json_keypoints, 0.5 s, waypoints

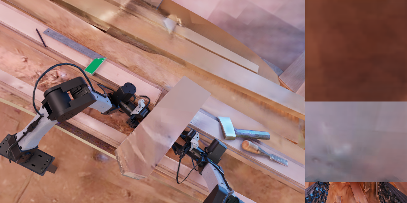R 325 -185 113, 27 94 -22, 96 -29 -5, 55. L 324 -76 77, -21 -97 -12, -98 21 3, 57. Camera -1 -4 932, 46 -4 -89, 41 -88 25
{"right": {"points": [292.9, -297.9, 139.5, 289.1, -174.6, 114.8, 361.1, -196.1, 110.8]}, "left": {"points": [349.3, 40.0, 91.8, 286.7, -68.5, 78.4, 361.7, -84.4, 76.5]}}

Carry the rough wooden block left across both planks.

{"right": {"points": [291.1, -295.9, 136.8, 285.5, -172.5, 112.0, 358.4, -194.0, 106.0]}, "left": {"points": [353.6, 37.4, 112.1, 291.6, -71.5, 99.1, 366.6, -87.7, 103.6]}}
